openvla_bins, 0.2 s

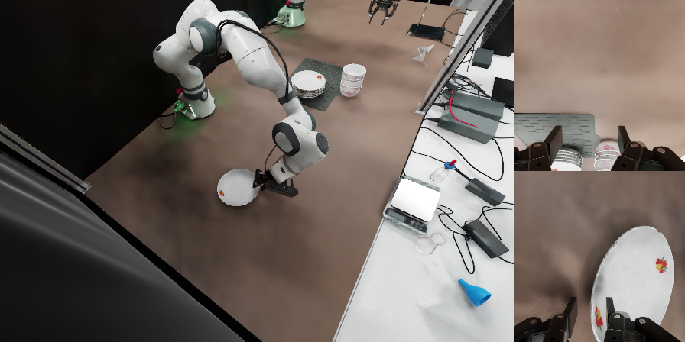R 10 63 955, -55 42 72, -84 -34 -44, 34. L 679 -844 1311, -26 87 41, 84 42 -35, 64. Camera 860, -8 -55 -83

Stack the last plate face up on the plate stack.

128 128 128 128 127 127 0 128 128 128 128 128 128 187
